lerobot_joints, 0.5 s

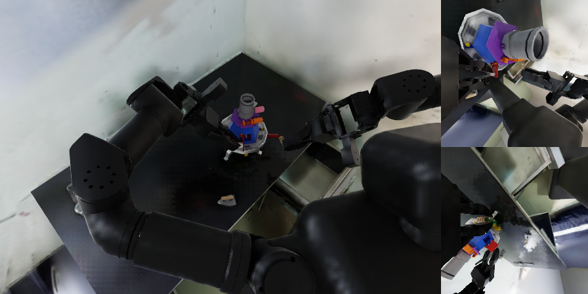R joints 56 -132 -58 -135 7 -1 33, 345 21 132, 21 59 -78, -7 81 59, 13. L joints 63 117 59 -100 61 14 -79, 379 184 139, -38 -67 -64, -92 25 29, 8. Camera -29 326 767, 54 -12 -83, -21 -98 1
{"right_j1.pos": 55.6, "right_j2.pos": -131.7, "right_j3.pos": -57.8, "right_j4.pos": -134.8, "right_j5.pos": 6.5, "right_j6.pos": -1.0, "right_j7.pos": 32.8, "right_grip.pos": 14, "left_j1.pos": 63.3, "left_j2.pos": 116.7, "left_j3.pos": 58.9, "left_j4.pos": -99.7, "left_j5.pos": 61.1, "left_j6.pos": 14.4, "left_j7.pos": -78.9, "left_grip.pos": 9}

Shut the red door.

{"right_j1.pos": 55.6, "right_j2.pos": -131.7, "right_j3.pos": -57.8, "right_j4.pos": -134.8, "right_j5.pos": 6.5, "right_j6.pos": -1.0, "right_j7.pos": 32.8, "right_grip.pos": 0, "left_j1.pos": 70.2, "left_j2.pos": 124.3, "left_j3.pos": 60.0, "left_j4.pos": -86.6, "left_j5.pos": 60.6, "left_j6.pos": -1.1, "left_j7.pos": -89.7, "left_grip.pos": 6}
